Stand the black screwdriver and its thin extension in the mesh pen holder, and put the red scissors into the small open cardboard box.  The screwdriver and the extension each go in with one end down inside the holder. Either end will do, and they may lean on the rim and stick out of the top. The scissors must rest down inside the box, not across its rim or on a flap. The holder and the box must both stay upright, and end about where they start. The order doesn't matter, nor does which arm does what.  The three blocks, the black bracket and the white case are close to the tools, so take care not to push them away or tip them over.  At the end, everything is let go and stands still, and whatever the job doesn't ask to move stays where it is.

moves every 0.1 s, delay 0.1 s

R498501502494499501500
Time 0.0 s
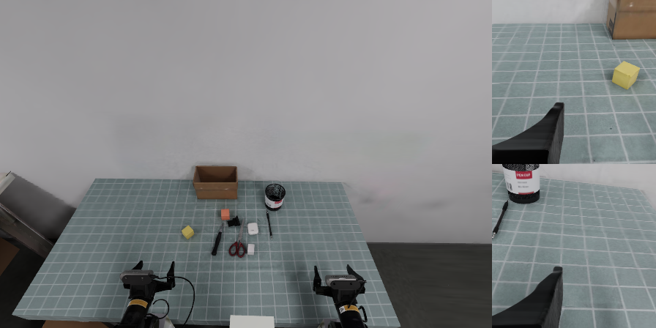C546 R582700326503536593599489501100 L434702327500537593600501499100

R496502504489499501500
R494502508483498502500
R491501511481496502500
R487503515479495502493
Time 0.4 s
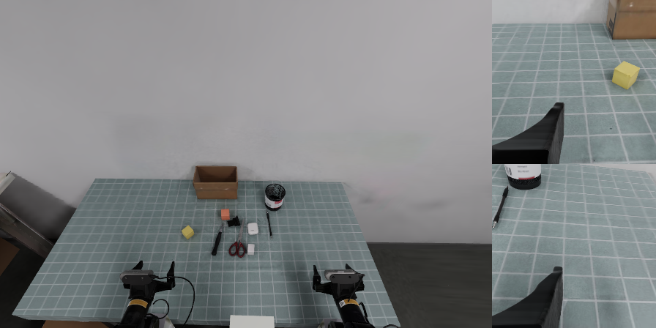C546 R581701327501551586600492504100 L434702327500537593600501499100

R484504518478494502493
R480506523477494502491
R479507526476494501494
R477509530478495501489
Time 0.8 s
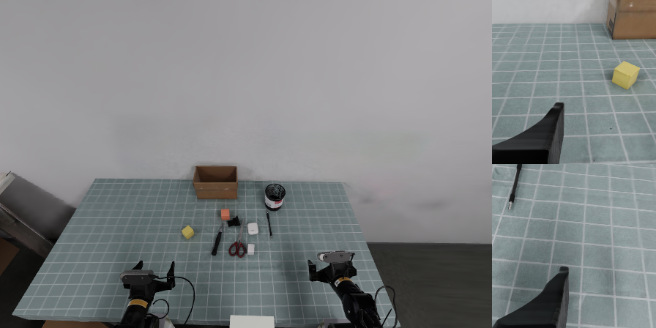C546 R575703334493572569599497512088 L434702327500537593600501499100

R475510532480495500491
R476509529484496500495
R476509530486497500489
R476509531487498499490
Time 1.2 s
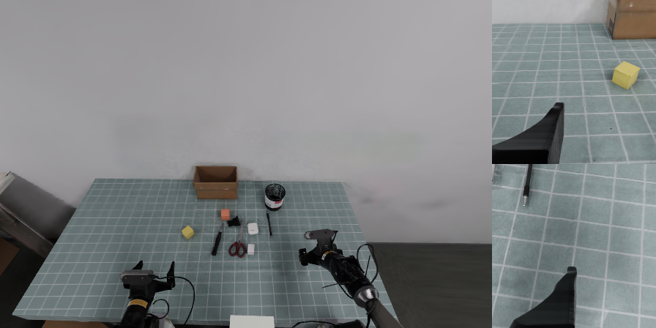C546 R567707345490584553598501517075 L434702327500537593600501499100

R474510533488498499495
R481507524492499499500
R481508524493500499490
R479509526493500499490
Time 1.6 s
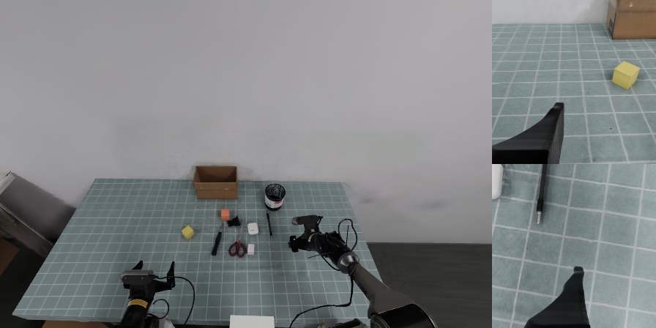C546 R560709354489589543598503519066 L434702327500537593600501499100

R476510532493500498495
R482507524495500498500
R481507524496501499490
R479508527496502499490
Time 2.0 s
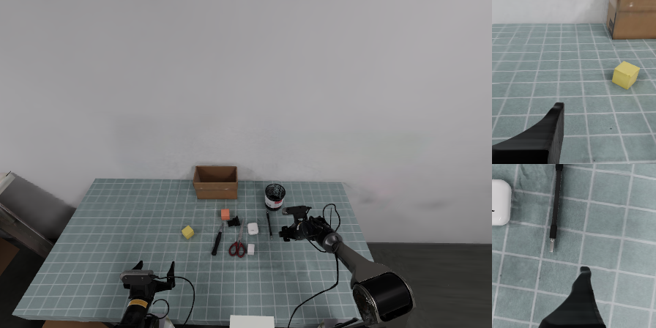C546 R554712364490592538598503518057 L434702327500537593600501499100

R475509532496502499494
R481507524497501499500
R482508524498502499490
R480508526498502499490
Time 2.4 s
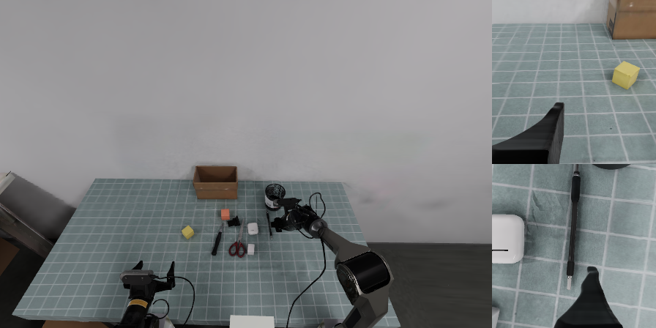C546 R547715373491593535599504516046 L434702327500537593600501499100

R477509530498503499495
R481507524499502499500
R485507520499503499490
R487507517499503499490
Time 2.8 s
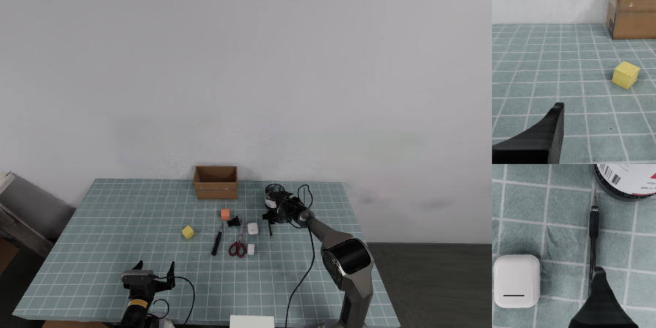C546 R540718382492593535599504513037 L434702327500537593600501500100

R488507516499502499495
R490506513499502499500
R492505510
R493504508
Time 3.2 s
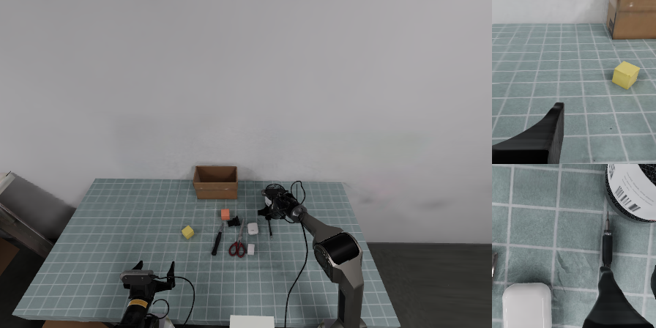C546 R537720387493594534599504510032 L434702327500537593600501500100

R494503507
R495502507500501499500
R495502507
R495502507
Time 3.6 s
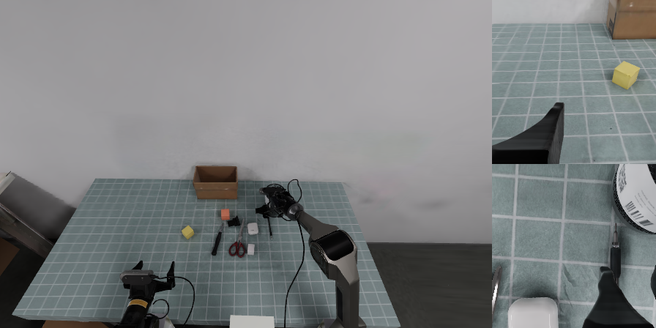C546 R535721390494594534600503509032 L434702327500537593600501500100

R496502504
R498501502
hold
hold
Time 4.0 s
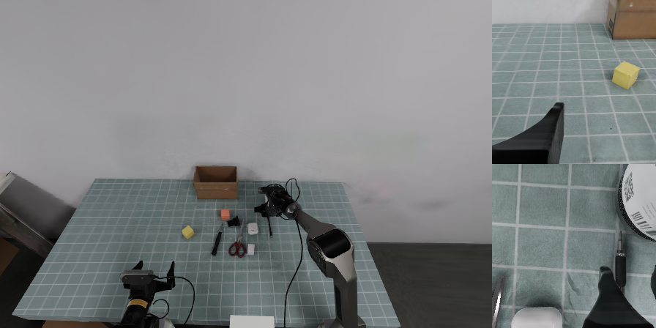C546 R534722391494594534600503509032 L434702327500537593600501500100

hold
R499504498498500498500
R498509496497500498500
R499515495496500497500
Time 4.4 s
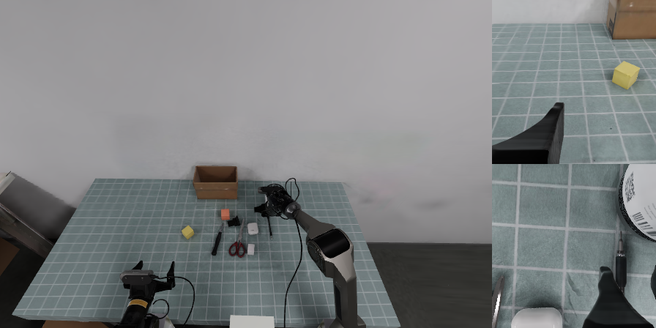C546 R534723390495594533600502509032 L434702327500537593600501500100

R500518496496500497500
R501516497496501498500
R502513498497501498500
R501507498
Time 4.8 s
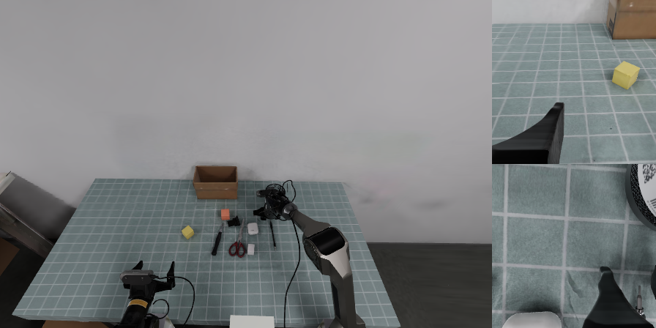C546 R534728389497596529600500508032 L434702327500537593600501500100

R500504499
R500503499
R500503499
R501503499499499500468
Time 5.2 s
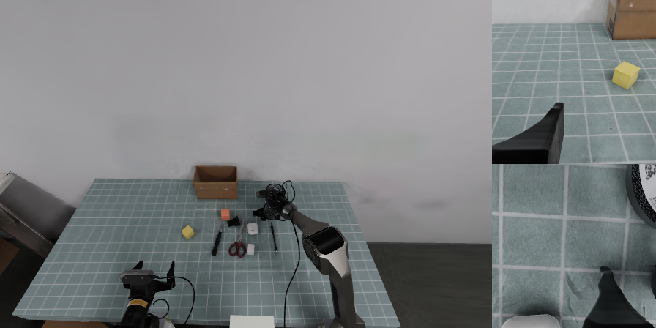C546 R534728389498596529600500508032 L434702327500537593600501500100

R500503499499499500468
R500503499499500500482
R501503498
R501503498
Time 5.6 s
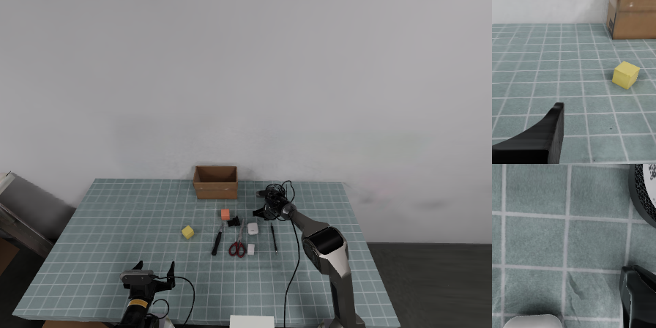C546 R534728389498596529600500508000 L434702327500537593600501500100

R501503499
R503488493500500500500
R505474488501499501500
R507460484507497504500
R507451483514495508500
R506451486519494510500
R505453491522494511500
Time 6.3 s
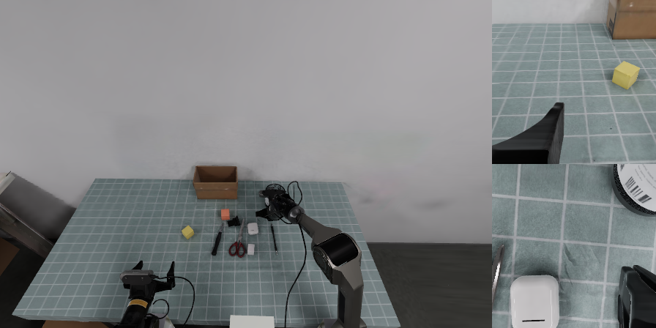C546 R536716383492592538599503513000 L434702327500537593600501500100

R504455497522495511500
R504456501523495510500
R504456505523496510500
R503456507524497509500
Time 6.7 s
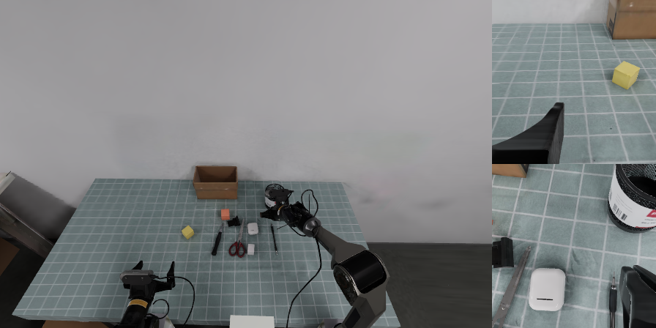C546 R537703382480579558597509521000 L434702327500537593600501500100

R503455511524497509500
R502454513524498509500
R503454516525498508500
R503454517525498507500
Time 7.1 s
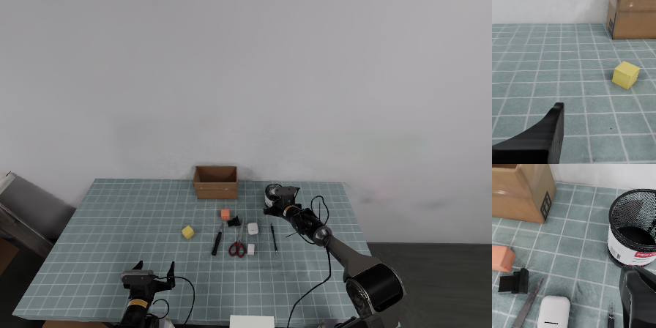C546 R537690385472561574596513526000 L434702327500537593600501500100

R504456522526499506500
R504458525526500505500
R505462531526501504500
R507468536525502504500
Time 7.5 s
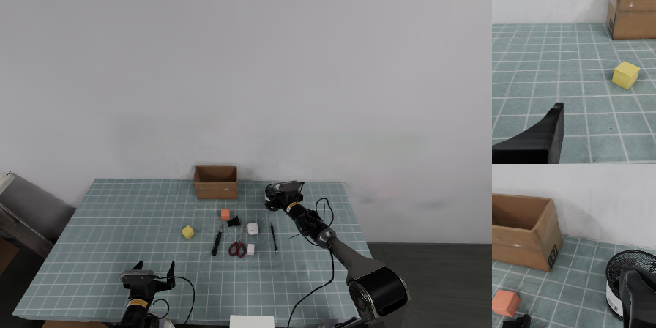C546 R537678393467537587594510532000 L434702327500537593600501500100

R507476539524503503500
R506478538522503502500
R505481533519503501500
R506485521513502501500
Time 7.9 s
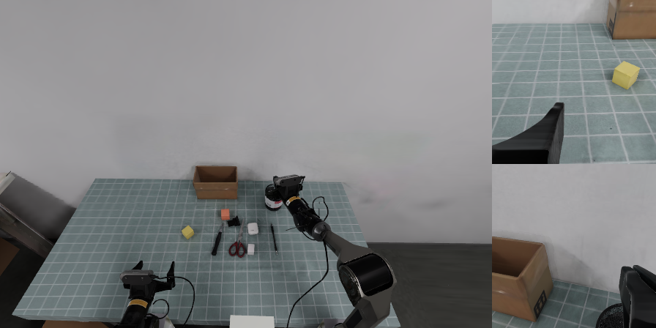C546 R537674405468517593595505532000 L434702327500537593600501500100

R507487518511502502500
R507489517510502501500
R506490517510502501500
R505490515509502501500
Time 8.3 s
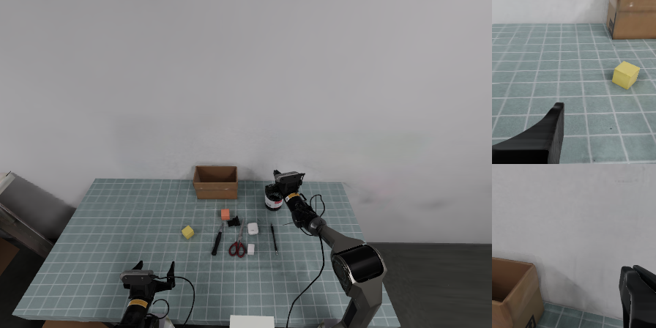C546 R538672410469509595595504531000 L434702327500537593600501500100

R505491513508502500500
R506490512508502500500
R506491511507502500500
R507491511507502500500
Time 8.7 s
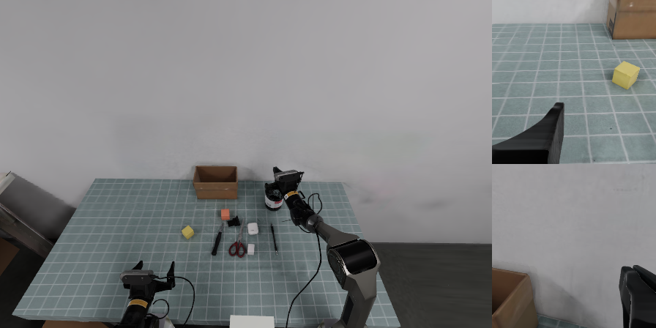C546 R538672413469504595595502531000 L434702327500537593600501500100

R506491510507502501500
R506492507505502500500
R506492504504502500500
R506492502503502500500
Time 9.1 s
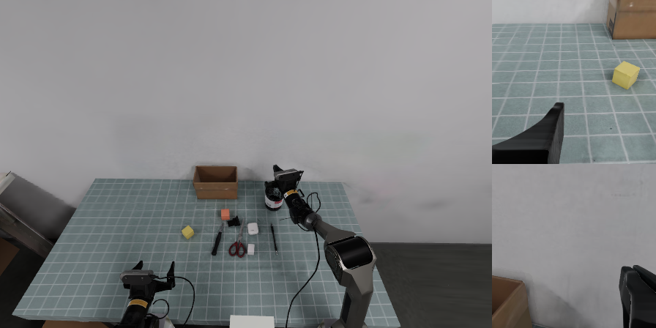C546 R538672415470501595595501530000 L434702327500537593600501500100

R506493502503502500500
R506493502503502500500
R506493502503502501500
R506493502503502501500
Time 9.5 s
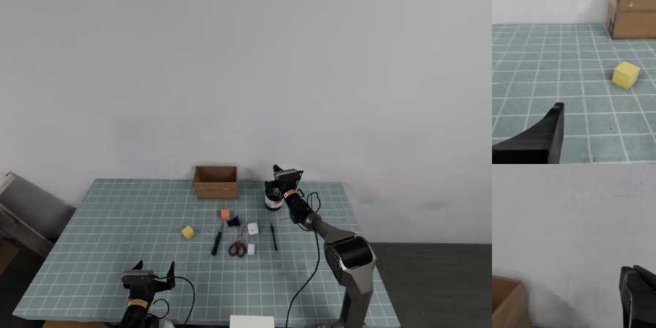C546 R538672415470501595595500530000 L434702327500537593600501500100

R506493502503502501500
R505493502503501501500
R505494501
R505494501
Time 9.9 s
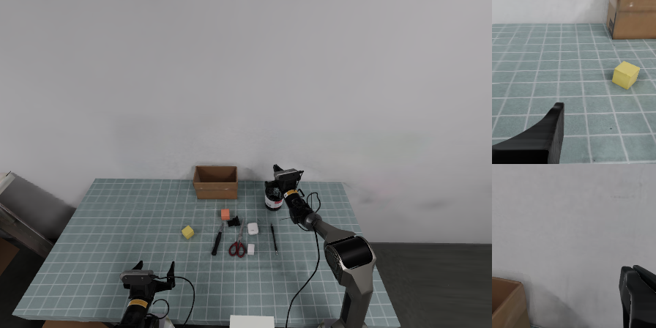C546 R538671415470500595595500530000 L434702327500537593600501500100

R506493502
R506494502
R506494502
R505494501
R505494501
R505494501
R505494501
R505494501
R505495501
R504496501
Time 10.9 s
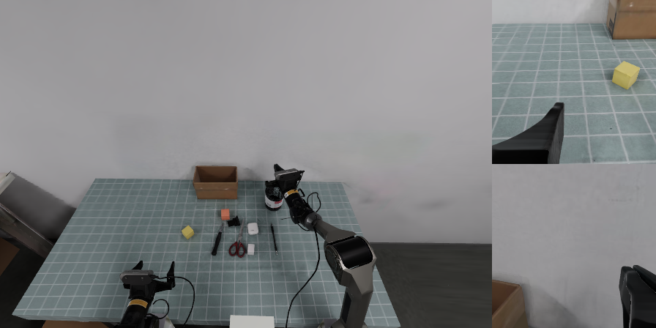C546 R539671416470499596596500530000 L434702327500537593600501500100

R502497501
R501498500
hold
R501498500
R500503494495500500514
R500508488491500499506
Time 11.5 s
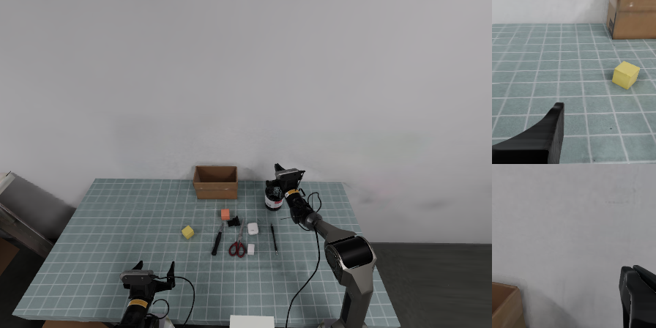C546 R539670416471499596596500529003 L434702327500537593600501500100

R499517479484499498505
R497523472479498498500
R495528467476498498506
R494529464475498498505
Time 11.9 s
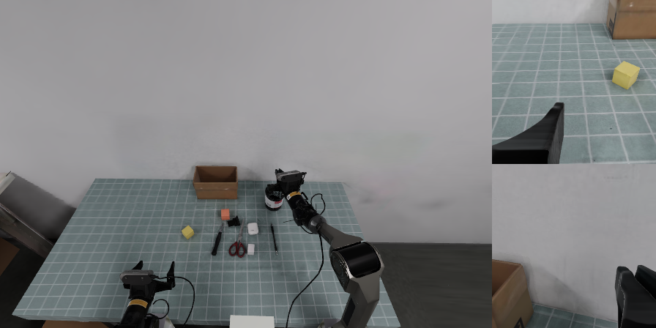C546 R540676409471517594596504529008 L434702327500537593600502500100

R494530463475498497507
R495530463475499497505
R495531462475499497507
R495531462475499496505
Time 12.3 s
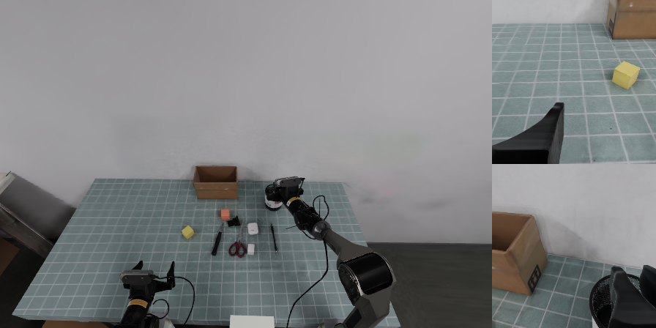C546 R539685398471542586596509528017 L434702327500537593600502500100

R496531463475499496507
R496531464475500496505
R496531467476501495506
R496529471477501494500
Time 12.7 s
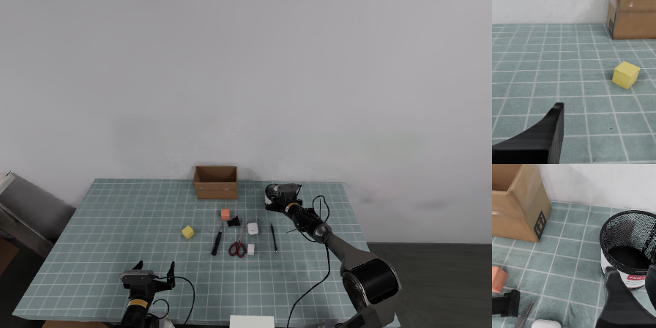C546 R538696388473565571596513524025 L434702327500537593600502500100

R497527475478501493500
R498530478477501493500
R498534480476502492500
R498536481476503492500
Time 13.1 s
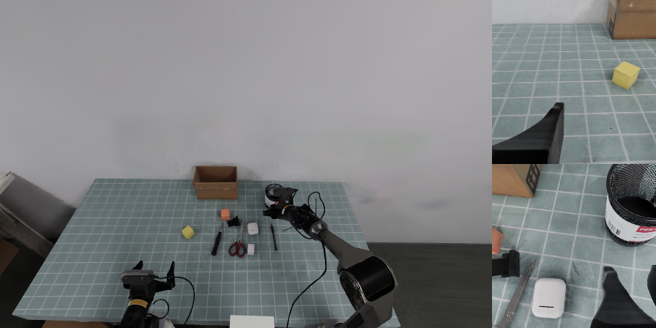C546 R538704382480581555597511520027 L434702327500537593600502500100

R498534484477503492505
R498530487480503492505
R499525489483502493500
R499521491486502494500
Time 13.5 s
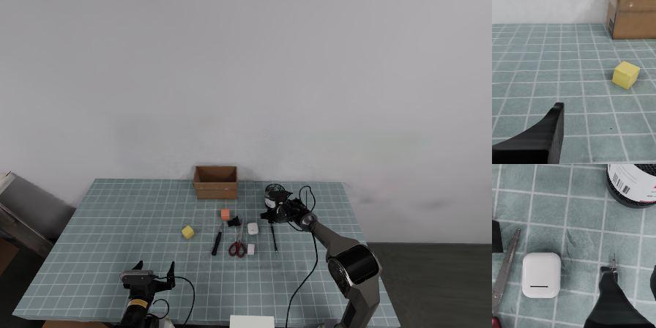C546 R538713379488592537599508513032 L434702327500537593600502500100

R499517493488502495500
R499514494490501496500
R499513493492501496500
R499512493492501497500
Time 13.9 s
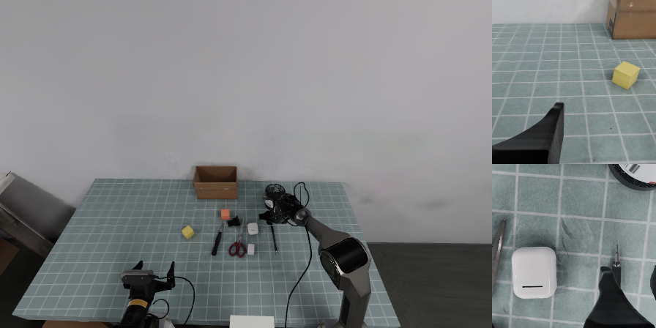C546 R538718378492596528599505511032 L434702327500537593600502500100

R499512494492501497500
R499511494492501497500
R498508493494500497500
R498505493496500498500
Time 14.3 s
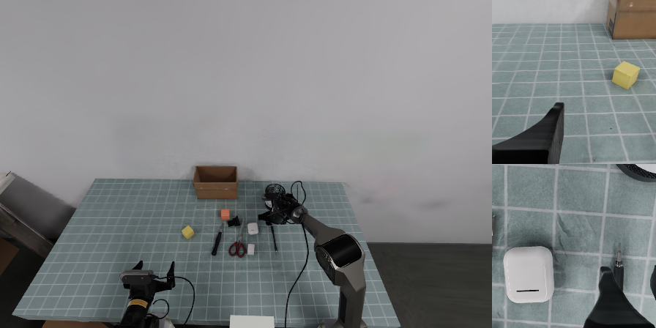C546 R538721378495597522600503509032 L434702327500537593600502500100

R498502494
R498502495
R499502495
R499502494
R499502494
R499502494
R499502494
R499502494
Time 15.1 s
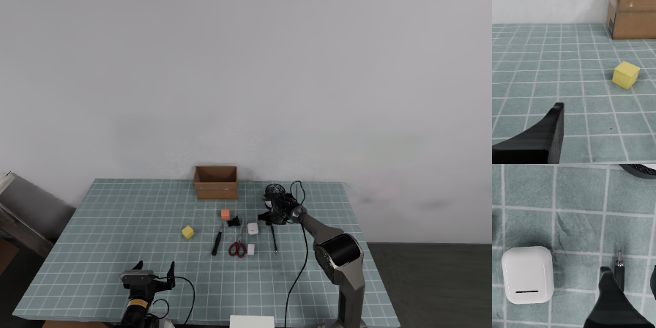C546 R538721378495597522600503509032 L434702327500537593600502500100

R499502495
R500501497
hold
hold
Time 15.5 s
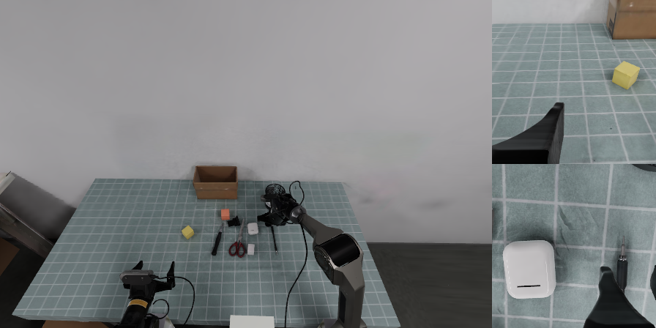C546 R538721376496598520600503509032 L434702327500537593600502500100

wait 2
R500507499498500499500
R500514498497499499500
R501518497496499498500
R502520496496500498500
